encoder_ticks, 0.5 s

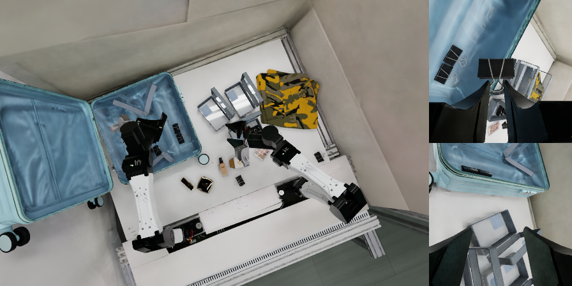R joints 24 80 48 11 -37 -56, 353 -66 202, 44 85 -29, 74 -16 65, 73. L joints -8 108 103 -40 9 -56, 494 183 227, 67 -25 -70, 44 -62 65, 19. Camera 278 28 1061, 7 -3 -100, -36 -93 0
2319,2960,2600,2173,1627,1413,73,1955,3281,3225,1593,2147,1413,19

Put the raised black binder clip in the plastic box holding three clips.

2350,3259,2699,2780,1508,1564,74,1940,3242,3148,1646,2427,1179,6
